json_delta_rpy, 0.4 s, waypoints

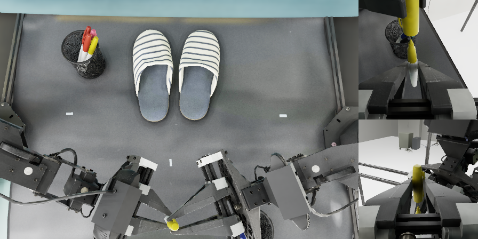R -174 -15 317, -36 93 10, 93 36 9, 12. L -170 5 230, -28 -79 -54, -94 34 -1, 10. Camera -159 -21 784, 28 1 -96, 2 -100 -1

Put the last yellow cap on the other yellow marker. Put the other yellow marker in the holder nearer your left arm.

{"right": {"position": {"x": 2.3, "y": 0.3, "z": -16.3}, "rotation": {"roll": -1.1, "pitch": 0.0, "yaw": -0.2}, "grip": 0.00}, "left": {"grip": 0.00}}
